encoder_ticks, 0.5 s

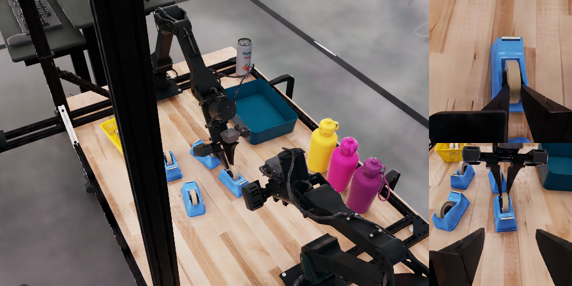R joints 0 37 19 -17 0 -1, 6 -201 144, 1 82 -57, 100 -1 1, 51. L joints 0 117 74 -12 -1 -6, 3 -40 59, 1 -58 -82, -99 -11 6, 12. Camera -449 -754 981, 35 62 -70, 87 -49 0
2046,2466,2265,1854,2044,2036,51,2052,3375,2894,1913,2038,1980,12

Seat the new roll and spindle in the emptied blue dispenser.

2040,2441,2267,1824,2038,2028,52,2052,3379,2890,1922,2038,1980,26
